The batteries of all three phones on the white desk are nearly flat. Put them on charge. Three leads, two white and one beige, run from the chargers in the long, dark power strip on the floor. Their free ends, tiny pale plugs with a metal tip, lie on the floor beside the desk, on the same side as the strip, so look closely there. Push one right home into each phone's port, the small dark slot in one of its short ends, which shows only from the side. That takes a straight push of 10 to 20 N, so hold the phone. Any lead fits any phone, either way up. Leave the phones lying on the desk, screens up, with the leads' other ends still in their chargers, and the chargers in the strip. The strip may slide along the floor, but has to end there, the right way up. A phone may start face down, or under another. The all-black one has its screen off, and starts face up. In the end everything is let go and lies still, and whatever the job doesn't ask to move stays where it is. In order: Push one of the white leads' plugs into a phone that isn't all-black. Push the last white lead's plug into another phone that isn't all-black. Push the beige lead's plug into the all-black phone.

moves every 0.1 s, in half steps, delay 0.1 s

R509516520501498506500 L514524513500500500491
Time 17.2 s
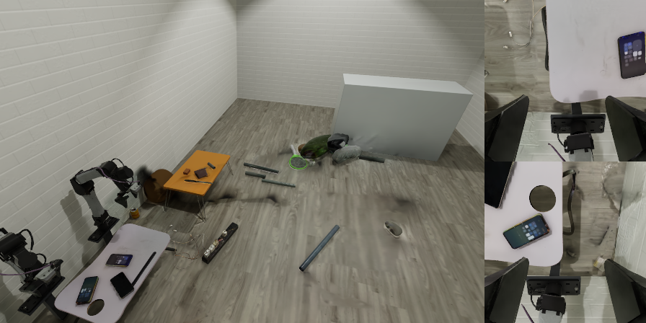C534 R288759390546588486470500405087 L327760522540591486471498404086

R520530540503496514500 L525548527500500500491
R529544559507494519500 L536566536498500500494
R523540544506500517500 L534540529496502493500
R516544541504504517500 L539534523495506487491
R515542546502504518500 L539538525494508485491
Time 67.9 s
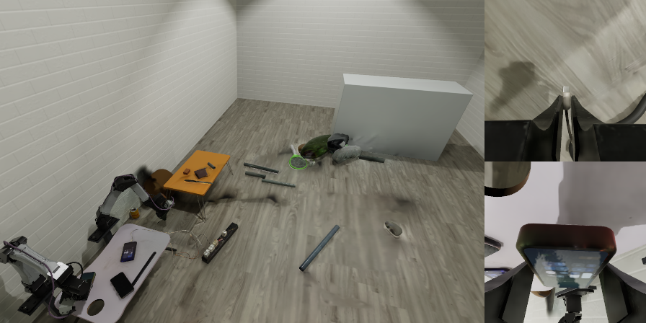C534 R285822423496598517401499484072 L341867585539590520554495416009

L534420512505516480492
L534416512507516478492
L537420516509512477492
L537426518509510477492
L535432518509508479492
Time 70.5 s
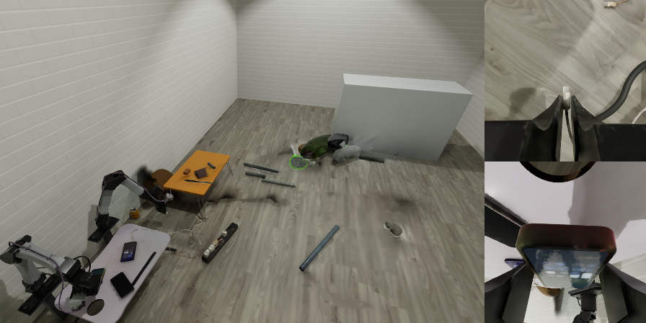C534 R301817427502599517401505485072 L345847584551585512535492407009

R549508533503512514490 L500456457492530508492
R545510532503514514490 L498456451492530508492
R545510534504516516490 L494460444490532511492
R560510541504516516490 L491456436490536511492
R544512537503512514490 L495460448492530508492
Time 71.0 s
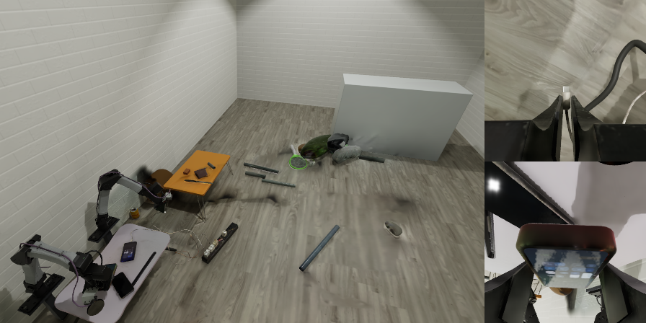C534 R318815434505598517401507490072 L345837577550586500517490402009

R543528533502514516490 L494460444492530508492
R543544531500514518490 L491464438490532511492
R558556533500516518490 L489462431490536511492
R542554527500512516490 L492466442490530509492
R514540517499510515490 L489464431490534509492
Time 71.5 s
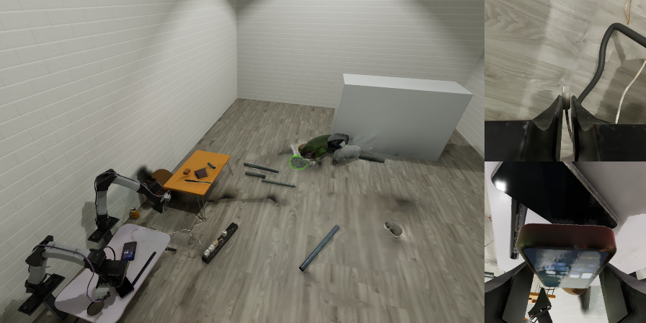C534 R329819439504598518400505495072 L345831570548587490500489401009

R496528507499508515490 L486462417488540511492
R491522504499506513490 L487468423488536511492
R491524504501506512490 L486466417488540511492
R490526502501504512490 L482468412488542511492
R490526502501504512490 L481474422488534511492
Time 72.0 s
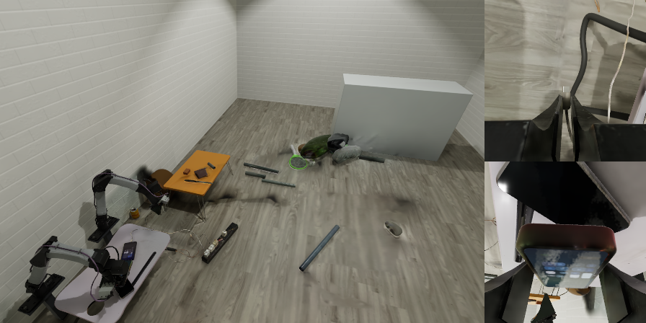C534 R329819439502598518400503497072 L345826558543588478479486403009

R491524504500504510490 L480474410489538513492
R493518504500502508490 L477474407487540514492
R497506503 L478478419489534513492
R497502503 L476476411487538514492
L473476408487540514492
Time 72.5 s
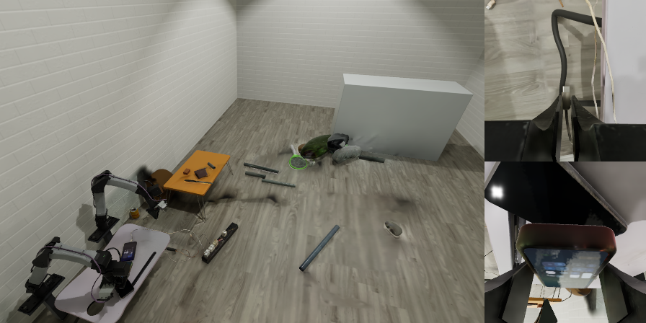C534 R328822440498598518400499498072 L344823547534588468461482410009

L476478419489534513492
L472480410487538514492
L465482408487538515492
L467482417489534515492
L465482410487536515492
